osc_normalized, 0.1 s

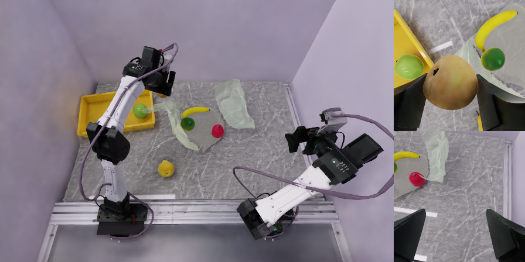R 187 -349 345, 94 16 -31, 17 -99 2, 84. L 471 147 244, 59 -23 -77, -36 -93 0, 64. Camera -177 8 952, 52 -1 -85, -1 -100 1

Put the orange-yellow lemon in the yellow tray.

[0.000, 0.000, 0.000, 0.000, 0.000, 0.000, -0.97, -0.007, 0.076, -0.001, -0.024, 0.023, -0.001, -0.32]
